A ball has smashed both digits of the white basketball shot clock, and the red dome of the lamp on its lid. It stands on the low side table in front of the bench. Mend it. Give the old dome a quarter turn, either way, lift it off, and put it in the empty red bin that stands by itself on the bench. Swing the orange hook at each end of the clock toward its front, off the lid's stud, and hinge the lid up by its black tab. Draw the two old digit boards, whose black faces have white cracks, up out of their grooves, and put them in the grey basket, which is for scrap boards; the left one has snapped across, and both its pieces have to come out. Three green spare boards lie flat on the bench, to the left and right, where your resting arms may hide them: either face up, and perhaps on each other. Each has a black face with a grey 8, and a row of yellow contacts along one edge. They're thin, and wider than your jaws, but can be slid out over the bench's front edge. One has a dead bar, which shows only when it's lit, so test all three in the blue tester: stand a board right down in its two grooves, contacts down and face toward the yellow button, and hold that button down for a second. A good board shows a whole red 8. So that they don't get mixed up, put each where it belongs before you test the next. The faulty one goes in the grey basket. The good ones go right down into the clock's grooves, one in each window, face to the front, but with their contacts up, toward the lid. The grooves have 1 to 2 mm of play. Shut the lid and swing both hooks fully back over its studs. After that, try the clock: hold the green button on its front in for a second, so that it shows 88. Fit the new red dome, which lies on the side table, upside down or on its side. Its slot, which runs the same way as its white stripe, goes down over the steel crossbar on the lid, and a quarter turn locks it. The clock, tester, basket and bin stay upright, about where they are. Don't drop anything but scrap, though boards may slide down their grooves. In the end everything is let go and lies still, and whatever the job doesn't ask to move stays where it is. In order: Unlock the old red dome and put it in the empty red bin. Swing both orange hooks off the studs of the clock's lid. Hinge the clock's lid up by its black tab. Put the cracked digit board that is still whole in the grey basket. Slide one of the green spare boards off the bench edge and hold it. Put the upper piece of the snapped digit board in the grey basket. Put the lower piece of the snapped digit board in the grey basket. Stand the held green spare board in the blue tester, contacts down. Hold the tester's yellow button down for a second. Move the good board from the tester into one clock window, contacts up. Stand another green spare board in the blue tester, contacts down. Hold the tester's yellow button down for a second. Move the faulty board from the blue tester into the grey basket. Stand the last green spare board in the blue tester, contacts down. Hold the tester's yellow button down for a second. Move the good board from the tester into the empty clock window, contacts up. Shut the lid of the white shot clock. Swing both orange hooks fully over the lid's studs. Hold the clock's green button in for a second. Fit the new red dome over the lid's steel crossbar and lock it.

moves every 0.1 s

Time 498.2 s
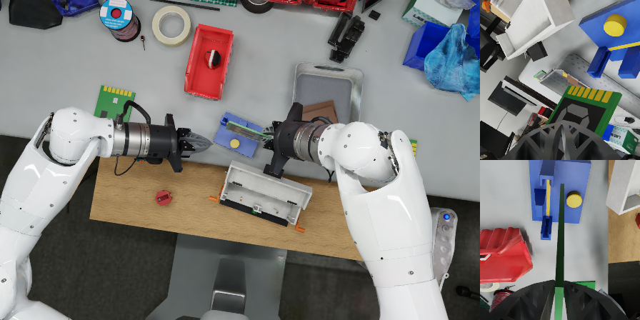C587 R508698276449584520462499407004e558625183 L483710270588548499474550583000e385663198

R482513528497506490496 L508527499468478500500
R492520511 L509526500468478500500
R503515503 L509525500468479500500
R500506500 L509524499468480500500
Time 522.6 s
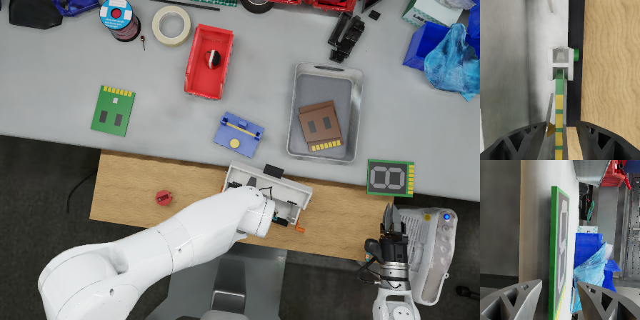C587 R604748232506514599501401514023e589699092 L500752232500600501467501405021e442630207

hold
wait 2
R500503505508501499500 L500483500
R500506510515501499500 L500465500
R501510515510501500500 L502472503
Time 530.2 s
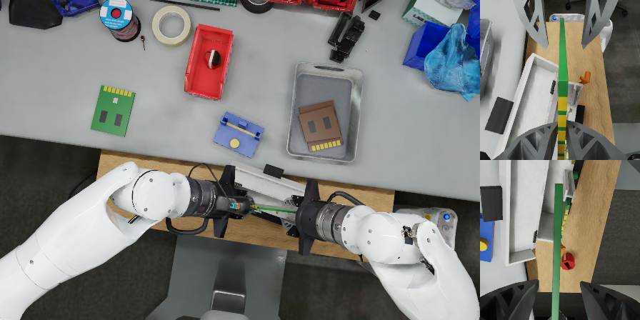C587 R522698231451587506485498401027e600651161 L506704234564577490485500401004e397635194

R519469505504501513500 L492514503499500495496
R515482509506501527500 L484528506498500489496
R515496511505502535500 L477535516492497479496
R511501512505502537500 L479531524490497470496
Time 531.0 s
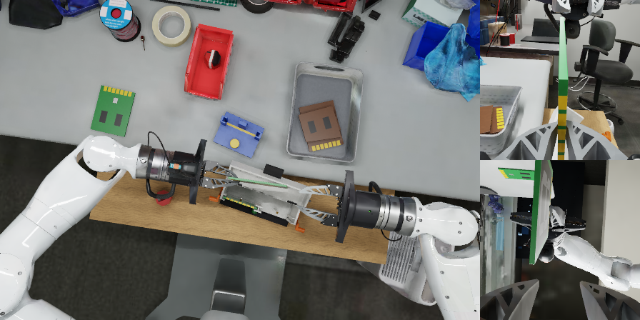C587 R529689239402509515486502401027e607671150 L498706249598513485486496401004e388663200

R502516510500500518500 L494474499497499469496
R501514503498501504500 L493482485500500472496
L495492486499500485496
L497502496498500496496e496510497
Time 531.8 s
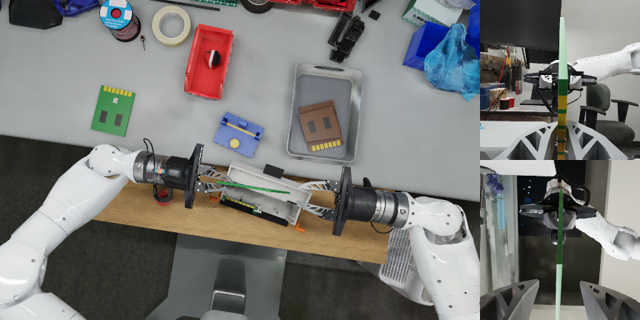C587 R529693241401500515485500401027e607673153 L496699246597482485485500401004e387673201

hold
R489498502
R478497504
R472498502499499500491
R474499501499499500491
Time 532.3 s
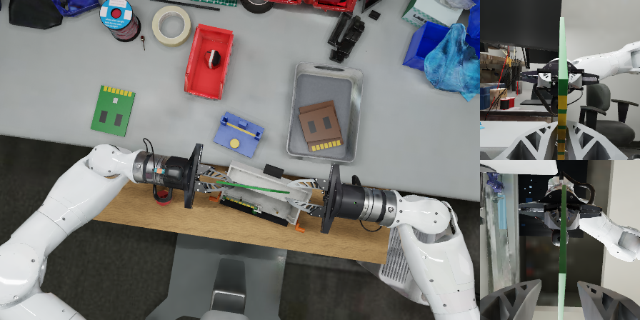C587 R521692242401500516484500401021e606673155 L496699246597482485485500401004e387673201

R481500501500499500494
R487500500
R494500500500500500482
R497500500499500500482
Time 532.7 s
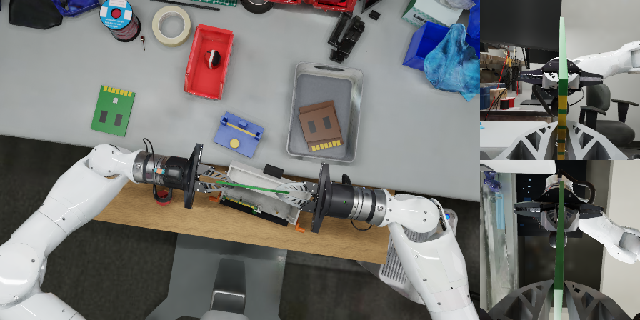C587 R517692242401500515485500401005e606673156 L496699246597482485485500401005e387673201

R499500500499500500494
hold
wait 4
L500500500500500500524
L500500500500500500524
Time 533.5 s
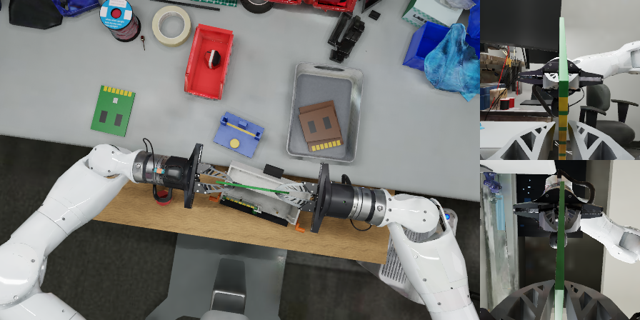C587 R517692242401500515485499401004e606673156 L496699246597482485485500401017e387673201

L500500500500500500518
hold
hold
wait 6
L481504503
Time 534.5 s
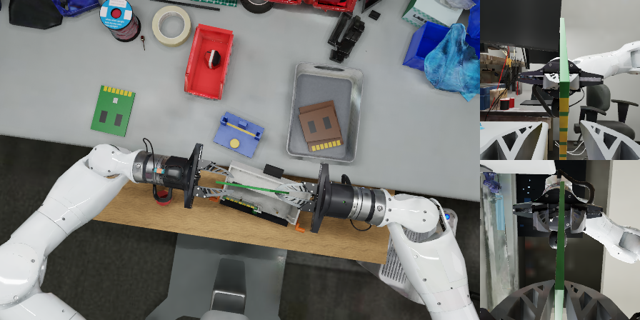C587 R517692242401500515485499401004e606673156 L495699246597482485484500401027e387673201

L462507505
R512486501500499497496 L472527521501497512473
R524472501500498494496 L493544533503496524473
R520469523500502482496 L509550538505497530485
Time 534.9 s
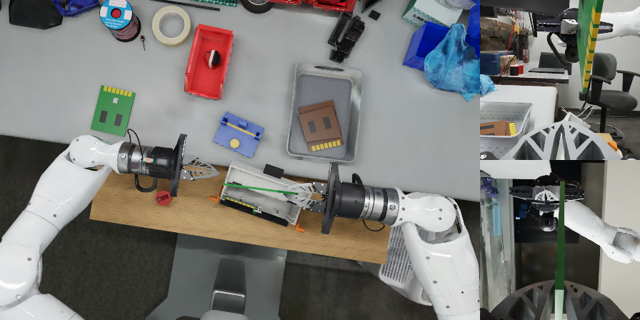C587 R522688244401509514486498401004e605669157 L487713255599505488489498401000e388672202

R509478541499505471496 L515551539505498532500
R485489550498508467496 L517552538505499533500e530485524
R469503552497511465496 L517551538505499533500e536487526
R461516547493510464496 L515537529504499524500
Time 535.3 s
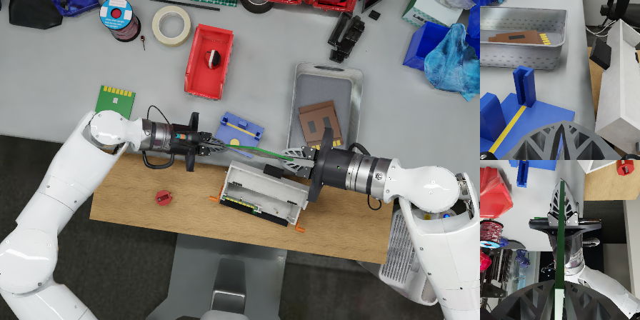C587 R516689263420555523473500404004e595655171 L492735271587548494494499400000e398666210

R462520546491511465496 L513525518503500516500
R471526546489511469496e429469557 L507513508502501508500
R479529544488509472496e415481554 L504504502501501503500
R490527528493506485496
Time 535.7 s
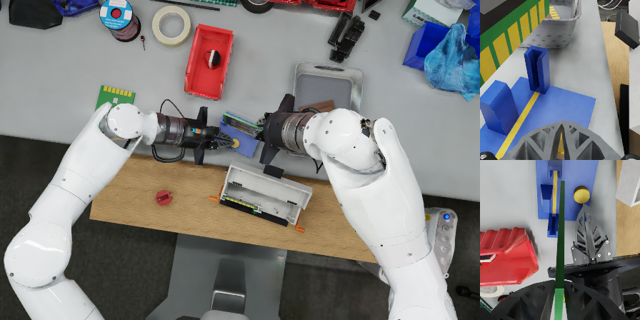C587 R504699279452585520462500408004e570644192 L494739274582557495494500400000e404665213

R497524512498503495496
R506515503
R501507499
hold
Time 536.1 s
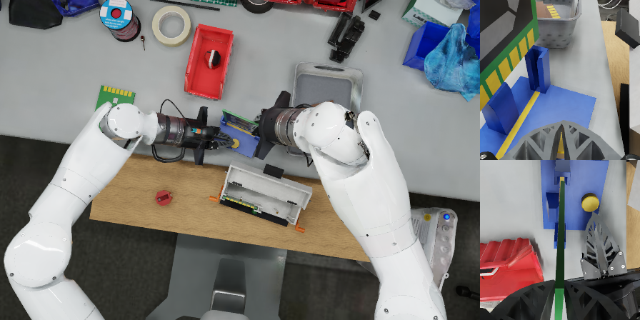C587 R505704281454587520460500408004e566645194 L494739274582557495494500400000e404664213

hold
R499501500
R499502500
R498503500
R497503500
R497505500
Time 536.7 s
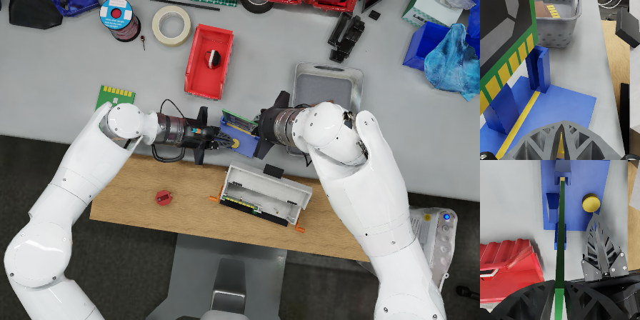C587 R504705282454587520459500409004e566645195 L494739274582557495494500400000e404664213

R498507500
R499508500
R500507500
R500507500
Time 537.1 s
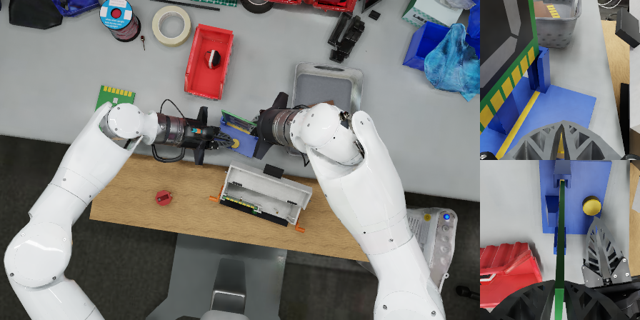C587 R504708282455587520459500409004e567646195 L494739274582557495494500400000e404664213

R499507499
R499504499e501497498
Re500496498
hold
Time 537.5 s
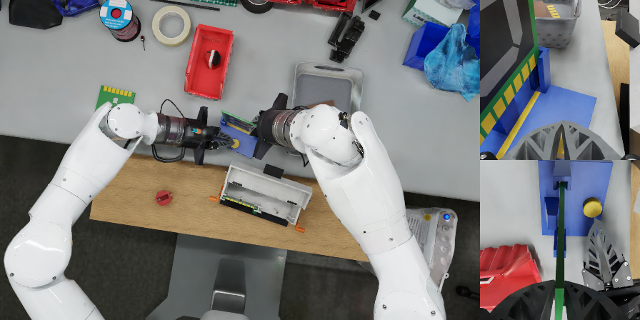C587 R504710282454587520459499409004e567646195 L494739274582557495494500400000e404664213

hold
hold
R501513499501501500496
R501526498
R501528498
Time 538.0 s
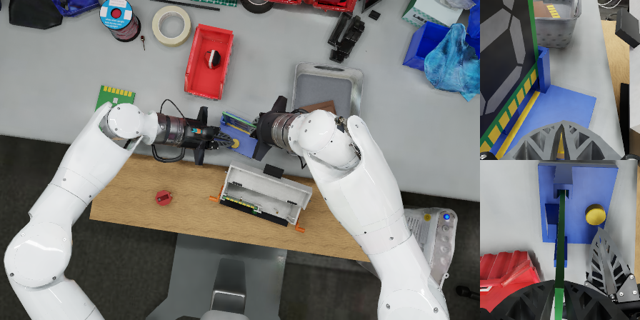C587 R504715281455587521459501409004e569648194 L494739274582557495494500400000e404664213

R500521500500500501496
R500510501500500501518
R500503500500500501518
R500500500500500501514
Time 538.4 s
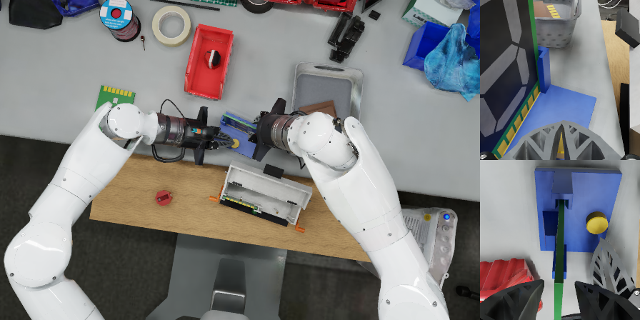C587 R504719281454586521459500409021e570650195 L494739274582557495494500400000e404664213

hold
hold
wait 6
L500505500
L500511499
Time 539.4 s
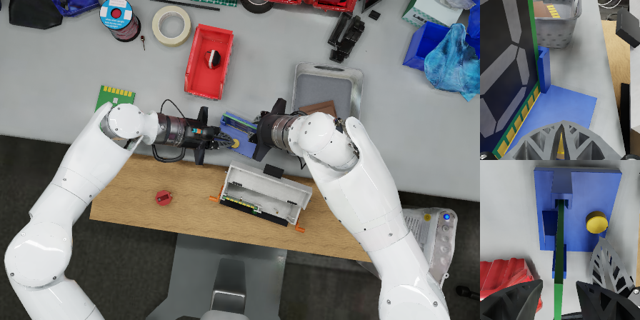C587 R504719281453586521459500409022e570651195 L494740274582557495493500400000e405665214

L499513499
L499512500
L500510501
L500510500
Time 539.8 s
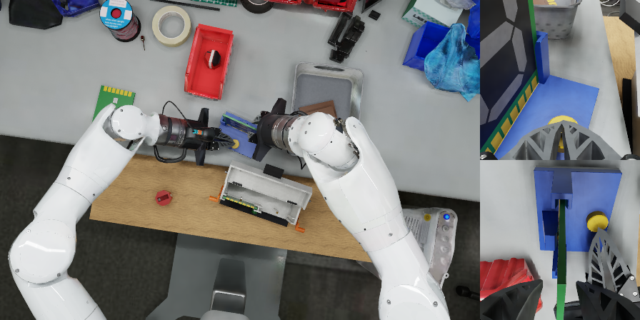C587 R504719281453586521459500409022e570651195 L494744274582557495493501400000e405666214

L499507500
L499505500
L498505499
L498505499
L498505499
L498505499
L498505499
L498505499
L498505499
L498505499
L498505499
L498505499
L498505499
L498505499
L498505499
L498505499
L498505499
L498505499
L498505499
L498505499
L498505499
R501501500500500499500 L498496499
R503503499 L498487499
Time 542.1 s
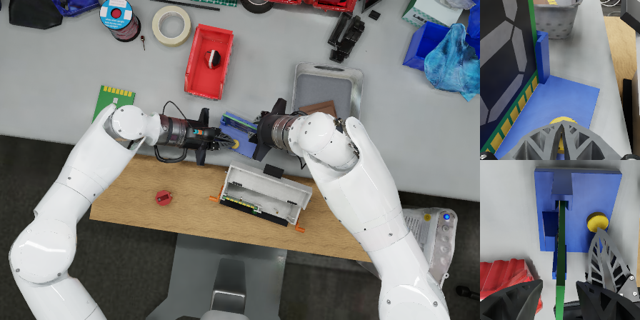C587 R504719281454586521459500409022e570651195 L495743274582558495494500400000e405666214

R502502499499500499478 L494480500
R501501499499500499478 L490476501
R500500500500500499491 L484476503
L481476503
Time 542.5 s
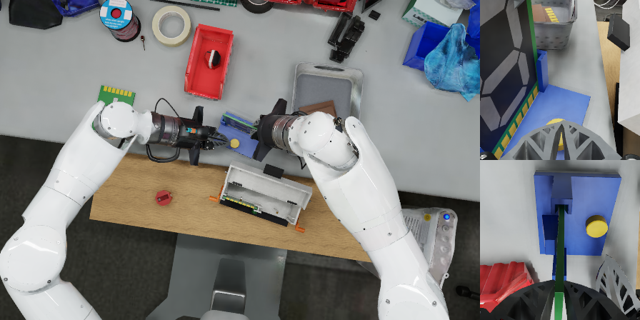C587 R505720281454586521459500409004e570650195 L490736274581558494493499400000e402663212

L478477504
L478477504
R500494501 L486485504
R499488502 L494492503
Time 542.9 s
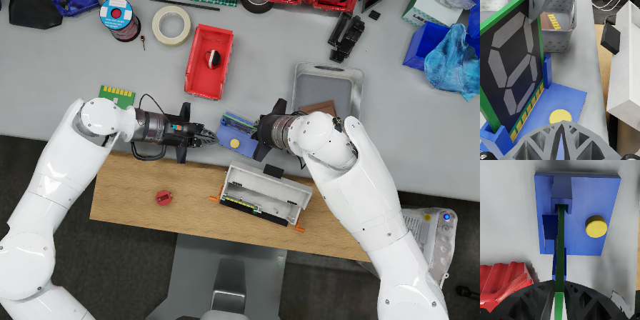C587 R505719281455587520459500409004e570650195 L484729275581558495493500400000e400661210

R499481502 L498497501
R500477502 L499498500
R500477502 L499498500
R500480502 L499498501
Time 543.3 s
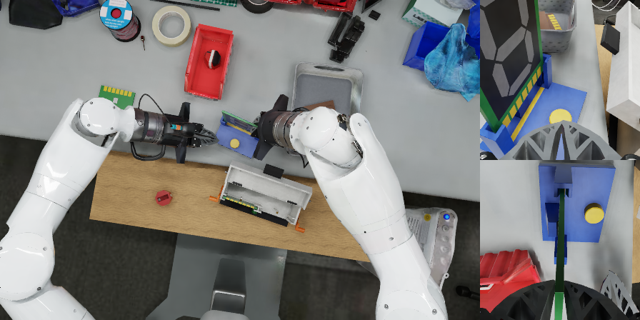C587 R505711282455587520459500409004e568647194 L484729275582558495494500400000e399660210

R500484501 L499498501
R500490501
R500492501
R500492500
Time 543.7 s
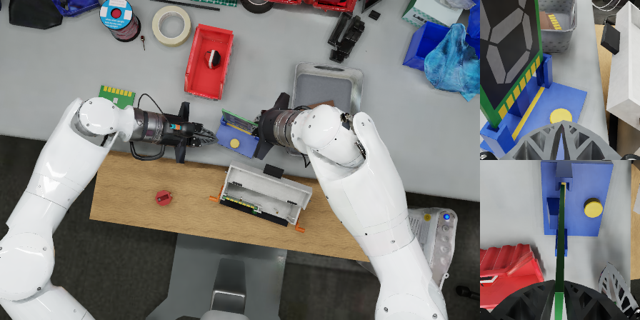C587 R505708282455587521459500409004e567645194 L484729275582558495494500400000e399660210

R499490501
R499490501
R500491501
R500492500
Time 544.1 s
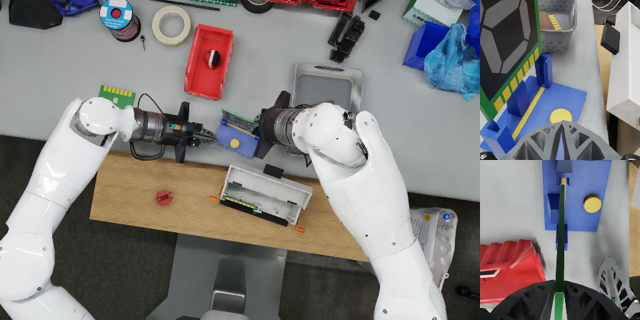C587 R505705282455587521459500409004e566644194 L484729275582558495494500400000e399660210

R500495500e496493498
R499497500e496494499
R501498502
R500498502
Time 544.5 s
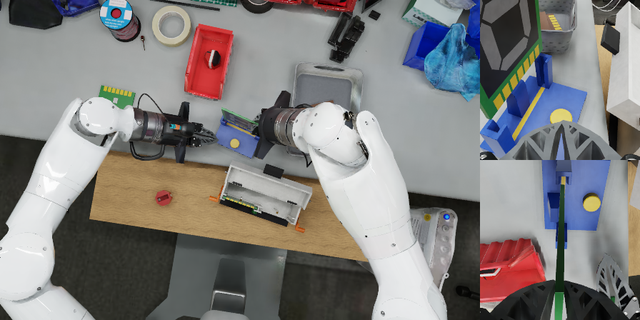C587 R505704282455587521459500409004e566642193 L484729275582558495494500400000e400660210

hold
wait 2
R520494501510495495496 L490501504505506504540
R541490502519490490496 L479502509510511508540
R558492499525485487496 L467505516517517513540
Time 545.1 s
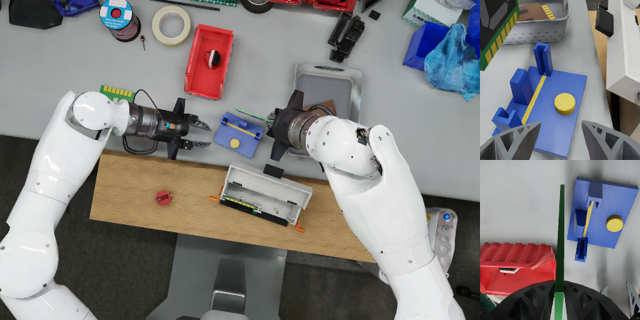C587 R516701283461586533469522407004e574640186 L477729277577564492482510402035e402660211

R562500494527481485496 L459507519522522517531
R564506489527480485496 L456506522523523518518
R562508488527479485496 L457505522522523518508
R562509489527479485496 L456505522522523518500
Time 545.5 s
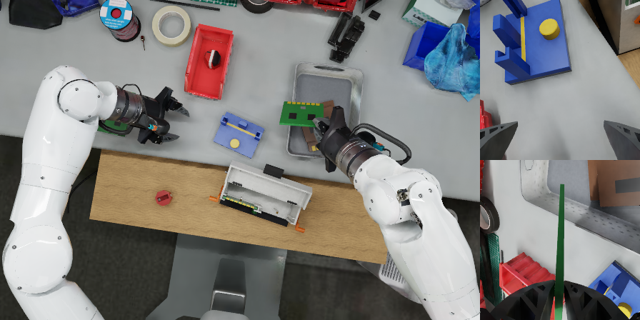C587 R543703282467576557506561421004e593644167 L459732285556583494446531422059e408657214

R562510491526479486496 L456505521523523518500
R545522496519485490496 L456503522523523517500
R528533501512491494496 L456502520522523517500
R507543503505495497496 L454502521523522517500
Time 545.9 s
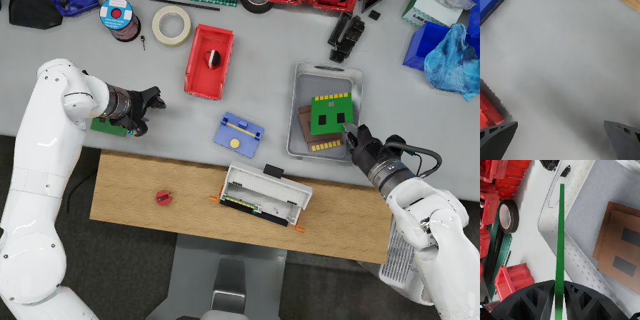C587 R560711282465564568530577443004e603653155 L440734295533594509416533458060e406652211

R500548505 L454502520523523517500
R497532502 L453503519523524517500e462508479
R499514499 L452503520523525517500e458517476
L450505521524526517500e457521472
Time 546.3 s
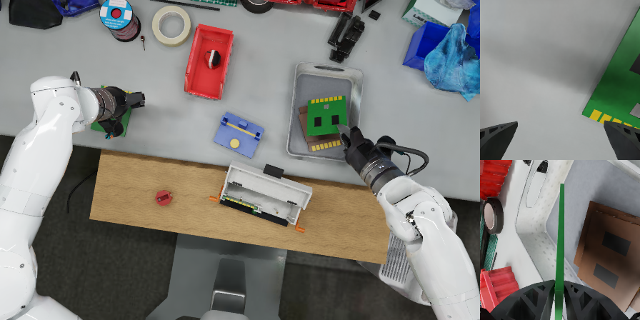C587 R559721282465565568530576443004e603655158 L424734303517594530402520494060e396653204

Re496490502 L446508520525527518500e458522469
Re495487502 L455507516521522515500e466516472
L465506510516518512500e474511477
L481504502508510506500e486506486
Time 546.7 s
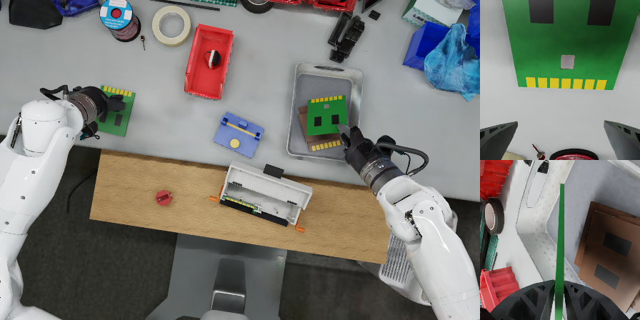C587 R559721283465564568530576443004e602653158 L410735309511587548402501521060e386658196

L494503498502502501500
hold
hold
hold
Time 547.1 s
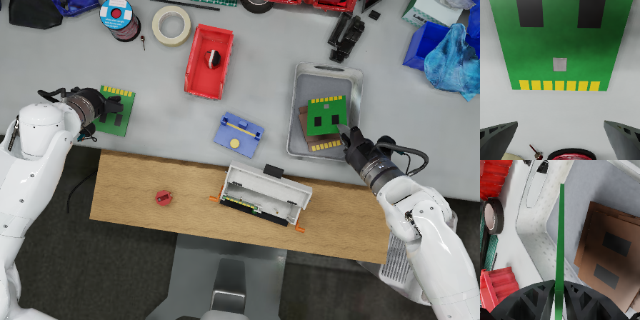C587 R559721283465564568530576443004e602652158 L409735309511586549402500522060e384658195

hold
hold
hold
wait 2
R500500500500500500520 L503513512
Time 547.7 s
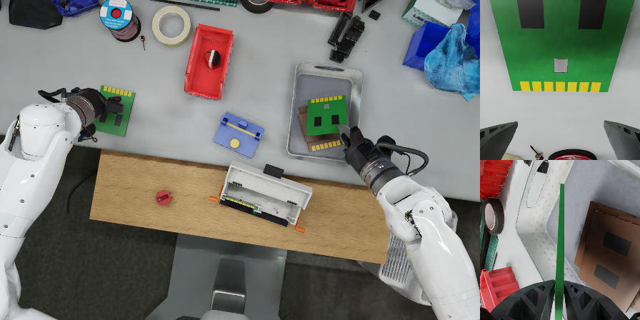C587 R559721283465564568530577443007e602652158 L409736310512586549402501522060e385658196

R500500500500500500520 L506526524
R504491493500500500515 L506534519
R508482487 L505533510
R510476485e504494478 L502523503
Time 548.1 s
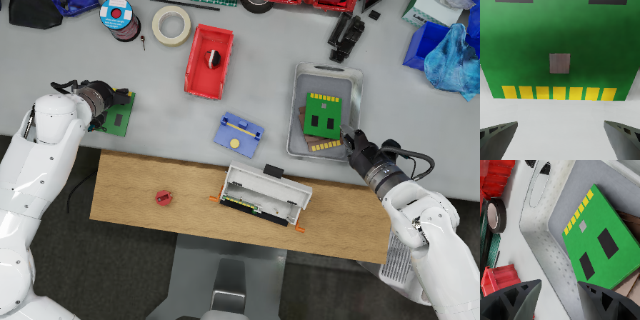C587 R561717279464564568530576443023e603652154 L411746317512586550402501521060e391661203

R509476484e503493478 L501514499e506499505
R507486489 L501508499e504496503
R504495497 L502503499
L503500496
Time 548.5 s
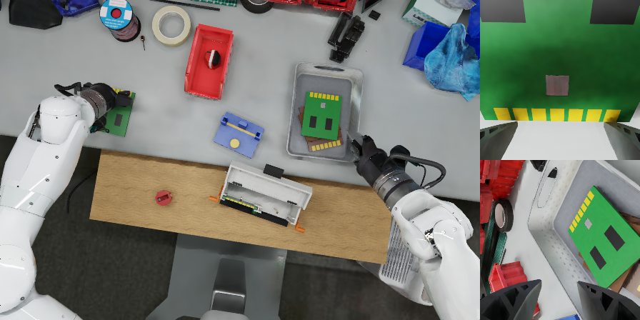C587 R562712276464564568530577444023e603651149 L411750316511586549402500522060e391661203

R501502499 L500501491
R501502499e497491501 L494500484500495500500
R501502499e496490501 L490499479500491500500
L491499475500490500500
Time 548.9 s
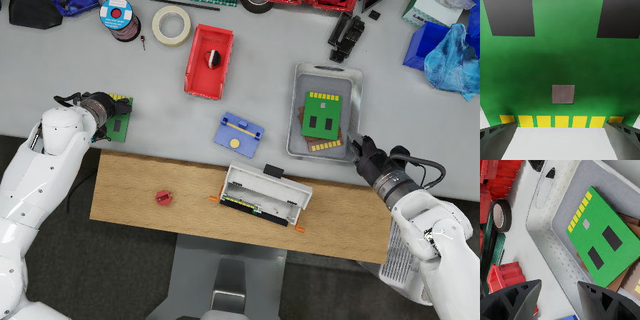C587 R563712276465564568530577443023e603649149 L408750309506587550401499514060e386660198

L490499475500489499500
L493500475500491499500
L493500477500492499500
Re495489502 L497500481500496499500
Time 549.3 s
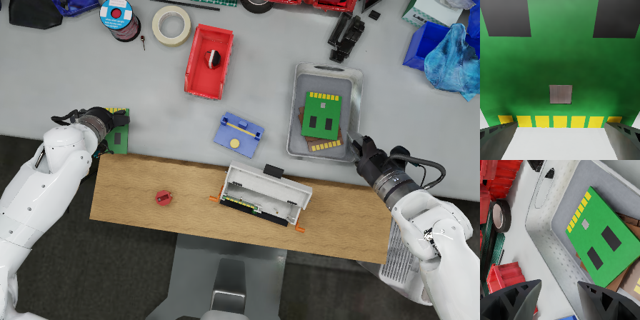C587 R563712276465564568530577443023e602648149 L405750300501586550400500502060e381661191

Re494488502 L499499484
L499499491
L499500497
L499493504
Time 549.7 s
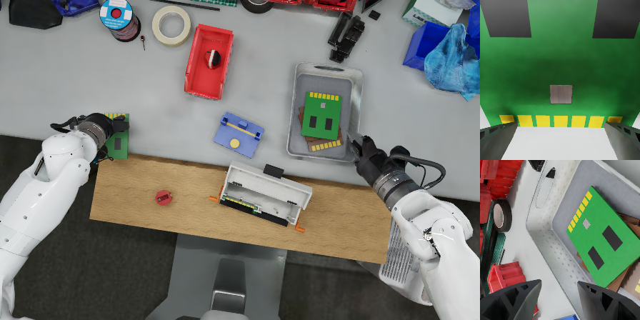C587 R563712276465564568530577443023e601646150 L405750297501587550400501501060e378662188

L499486507
L502481511505497491466
L505482511511494481466
Re495491502 L499487499514489472478
